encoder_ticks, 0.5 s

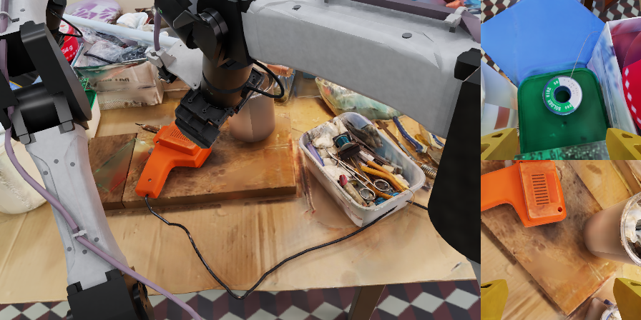R joints 55 117 111 -55 6 -15, 309 173 193, 36 34 -87, 89 -41 21, 75. L joints 32 144 149 -76 -37 -58, 408 600 179, -8 66 -75, 99 11 -1, 61. Camera -83 -2 573, 61 24 -76, 22 -97 -12
2669,3382,3314,1423,2120,1875,75,2409,3681,3742,1189,1628,1393,61

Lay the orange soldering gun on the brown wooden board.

2681,3345,3296,1414,2086,1881,76,2409,3681,3742,1189,1628,1393,61
